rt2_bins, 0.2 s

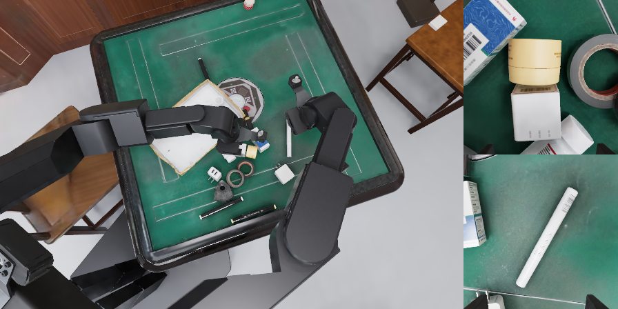R 639 -174 183, 13 24 -96, 89 -46 0, 51. L 500 -65 93, 10 -24 -96, -90 -45 1, 54. Camera 292 -211 926, 20 16 -97, 60 -80 -1

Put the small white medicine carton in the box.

0 128 128 128 128 128 128 124 128 127 128 127 127 129 115
